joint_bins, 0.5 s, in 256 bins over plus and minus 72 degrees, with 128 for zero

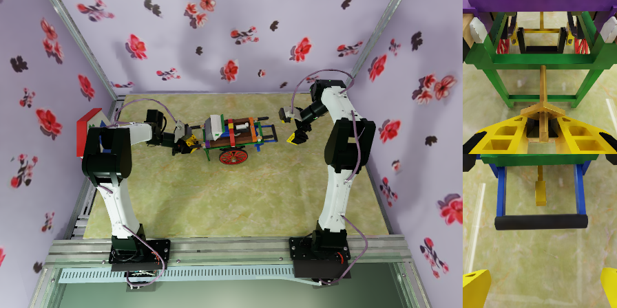R joints -2 132 118 -81 -36 -101, 434 -237 105, -5 58 -81, 100 9 0, 93. L joints -4 121 73 -26 63 72, 399 138 66, 8 -90 -43, -100 -9 -1, 20. Camera -106 -5 847, 50 -1 -86, -1 -100 0

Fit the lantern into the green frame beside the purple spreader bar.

128 128 128 128 128 128 254 128 128 128 128 128 128 90
